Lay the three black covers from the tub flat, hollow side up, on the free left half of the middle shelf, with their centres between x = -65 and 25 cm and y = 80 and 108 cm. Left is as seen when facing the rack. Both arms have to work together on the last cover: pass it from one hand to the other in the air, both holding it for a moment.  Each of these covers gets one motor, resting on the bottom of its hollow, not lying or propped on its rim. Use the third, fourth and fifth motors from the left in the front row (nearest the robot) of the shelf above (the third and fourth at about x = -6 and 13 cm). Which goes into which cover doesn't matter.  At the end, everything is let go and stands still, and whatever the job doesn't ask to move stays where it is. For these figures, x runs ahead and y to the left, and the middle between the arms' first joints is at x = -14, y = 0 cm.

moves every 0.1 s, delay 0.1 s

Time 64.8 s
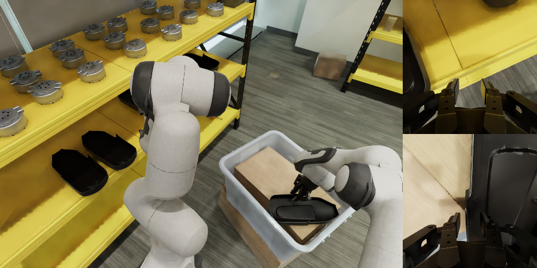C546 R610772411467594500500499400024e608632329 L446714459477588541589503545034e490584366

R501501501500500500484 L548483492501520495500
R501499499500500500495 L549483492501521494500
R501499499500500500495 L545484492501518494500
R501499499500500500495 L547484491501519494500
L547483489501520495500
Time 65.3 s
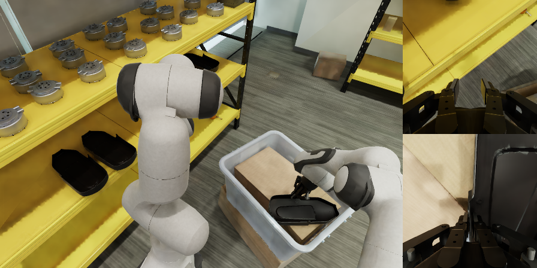C546 R610773412467594500500500400006e608633330 L462712460490590543597500523034e485581360

L542484488501518495500
L545484486502518495500
L547484485502519495500
L542485486502517495500
R500487499 L543485486502518495500
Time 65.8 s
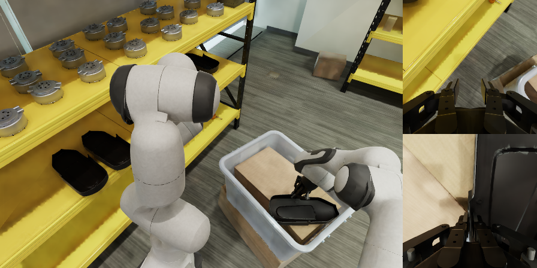C546 R610773412467594500499500400006e608633330 L478710458504590543600496499034e483579355

R500474499 L545486484502519496500
R500468499 L541487485502517496500
R499454498 L542487483502516496500
R498445494 L542488481502516496500
R496438489 L542489479503517496500
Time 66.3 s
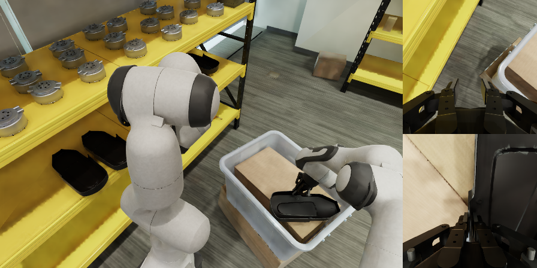C546 R612768415467594503499503400006e608630329 L492709455516591539597493477034e483578352

R495448486496500500495 L533489481503513497500
R492448488496500500495 L534490479503513497500
R490450491496500500495 L536490477503514497500
R488449495496500500495 L540491475503516496500
R483454505495499500495 L544492471503518496500
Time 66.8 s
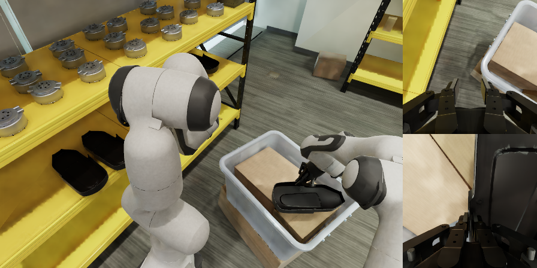C546 R611751417466594503501503400006e606620325 L504709450524590536591492459034e484577350

R480460513494498499495 L546492469503519497500
R479469518494498498495 L542492470503517497500
R479477526494497497495 L542493468503517497500
R478482530495497497495 L542494466504518497500
R481488532495497497495 L540494466504517497500
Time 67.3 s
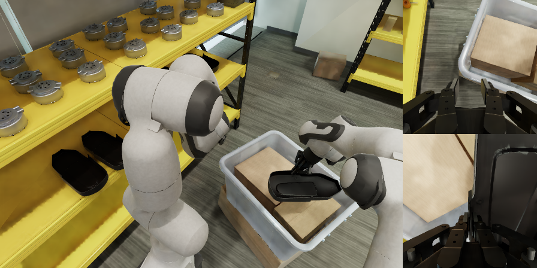C546 R604738424464593500504501400006e603618325 L520710443533589530579491439034e485577348

R482492534495497497495 L540495465504518498500
R483493536494497497495 L539495464504518498500
R483493536494497497495 L538495464504517498500
R489496527495498497495 L538496463504517497500
R495499517496499496495 L538497462504517497500
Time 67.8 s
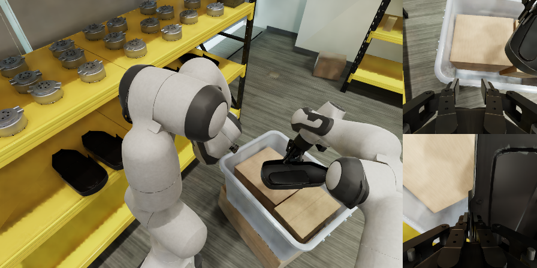C546 R596734435463593496508498400006e600626330 L535712433540589523562492422034e487577346

R500501508497500496495 L538497462504517498500
R502500502497500496495 L537498463504517498500
R502498499496500496495 L538499463504518499500
R502496498496500496495 L536500464504517499500
R500496499497500496495 L536502465504517499500
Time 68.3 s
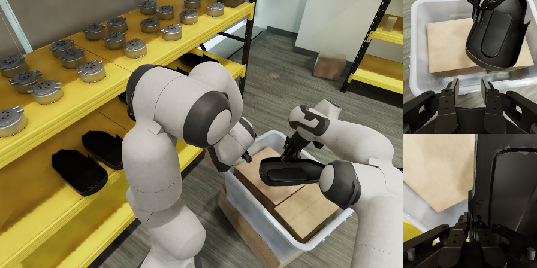C546 R596735439463593494509497400006e599632332 L550713421546588516543494410034e490577345

R499498500499500497495 L536504466504517499500
L534505469504516499500
L526504477503512499500
R501501498 L523504483503510499500
R502500499 L521503486503508499500
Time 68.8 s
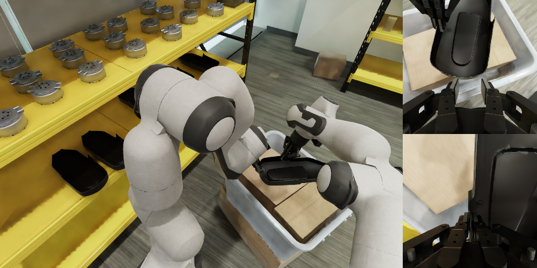C546 R595734439466594493509495400006e598632333 L562714410549587508523496403034e493577343

R502500499 L520502488503507499500
L519502488503506499500
L516501489503505499500
L514501491502505499500
L512500492502504499500
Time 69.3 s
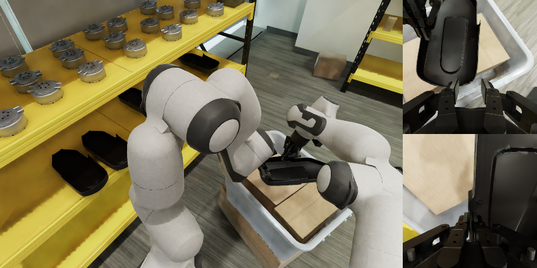C546 R596734439466594493509495400006e598632333 L568715405549587505514498401034e495578344

L511500493502504499500
L511500493503504499500
L510500493502503500500
L508500495
L506499497
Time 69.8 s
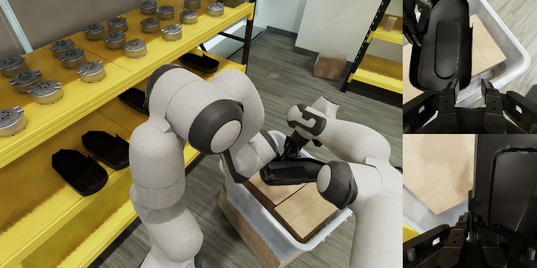C546 R596734439466594493509495400006e598632333 L571716403550587503509498400034e496578344

L504499498
L503499498
L502499498
L502499498
L502498499
R499499499
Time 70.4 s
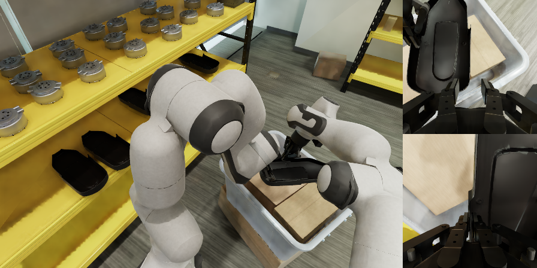C546 R596734439466594493508495400006e598632333 L572716402550587502508498400034e497578344

hold
L499499502
L499499501
R500498499
R500498499
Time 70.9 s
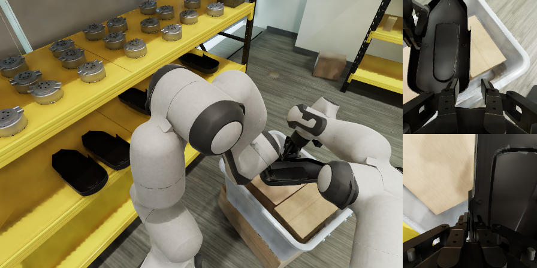C546 R596734439466594493508496400006e598632333 L572716402550587504509499400034e497578344

hold
hold
hold
hold
hold
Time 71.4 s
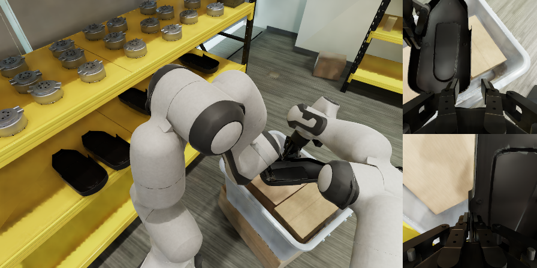C546 R596734438466594493509496400006e598631332 L572716403550587504509499400034e497578344

hold
L512508501501500498500
L524517502502501497500
L525518502502501497500
L531527503502501498500
L534532506502500499500
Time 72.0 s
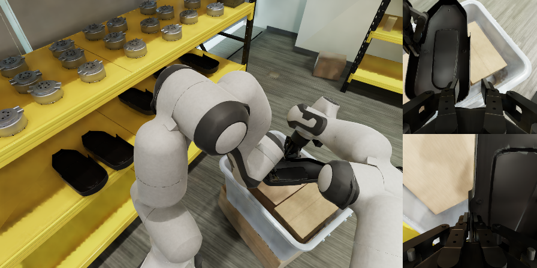C546 R596734438466594493509496400006e598631332 L577717402554584505508501400034e501580346

L529528506
L527529507501500500500
L524528507
L517521507
L514520507
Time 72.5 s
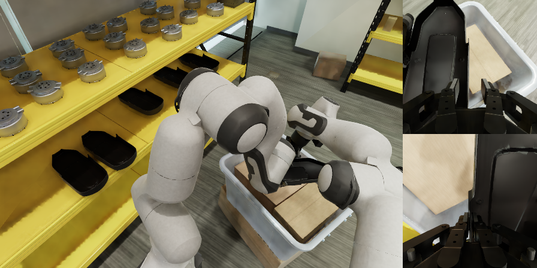C546 R596734438466594493509496400006e598631332 L586726402555583506508502400034e511585351

L512518506
L511517505
L508513505
L507512505
L507511505
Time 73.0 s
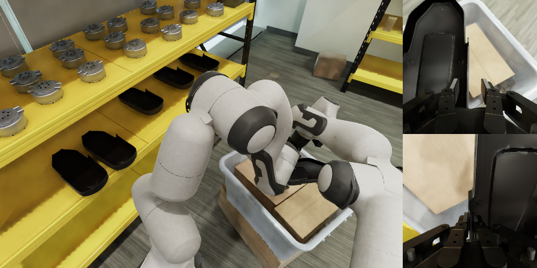C546 R596734438466594493509496400006e598631332 L589731402555583506508502400034e516589354

L507511505
L507512505
L507513505
L506511506
L504508506
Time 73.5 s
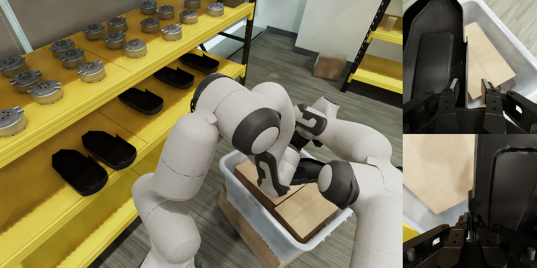C546 R596734438466594493509496400006e598631332 L591734402555583506508502400034e519591355

L503505506
L502503506
L502502506
L502502505
L502503505
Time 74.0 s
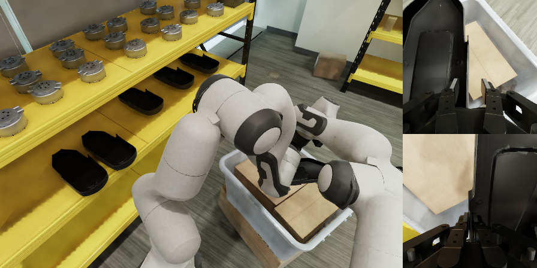C546 R596734438466594493509496400006e598631332 L591735403555584507508503400034e520592356

L502503503500500499466
L502502501500500499466
L501501500500501499469
L501500498500501499484
L500500499499500499494
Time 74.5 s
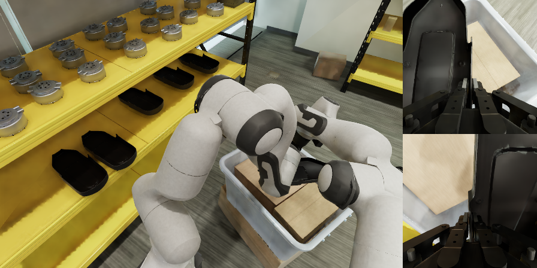C546 R596734439466594493509496400006e598631332 L592736404555583507508504400007e521593356

L500500498499500499493
L500500498499500499493
hold
hold
hold
hold
